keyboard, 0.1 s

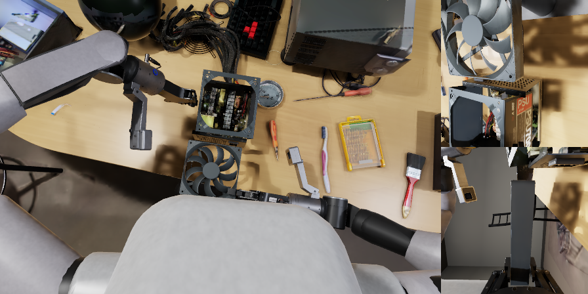R 31 731 25, -99 0 17, 0 100 0, 25. L -70 710 253, 52 85 -1, -84 52 14, 0. Camera 834, 0 98 19, 100 0 0

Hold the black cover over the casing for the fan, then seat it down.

R> x25 L> r10 s1 z15
